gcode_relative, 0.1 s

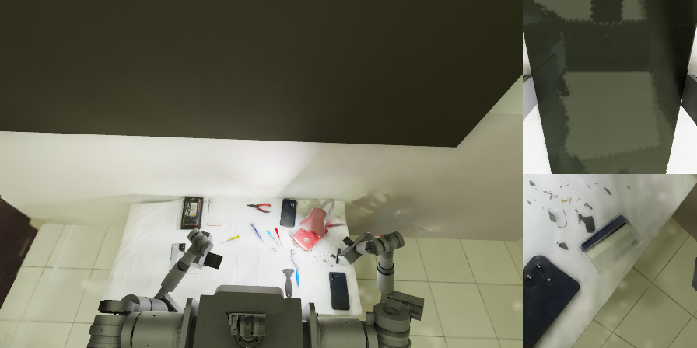R 379 -414 197, 32 3 -95, 62 -77 18, 80. L 377 252 13, 1 -1 -100, 97 -24 1, 69. Camera -80 -19 1435, 57 0 -82, 3 -100 2

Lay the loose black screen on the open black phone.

T2 G91 G1 X-1.7 Y1.4 Z0.3 A0.2 B0.1 C0.3 S28.1
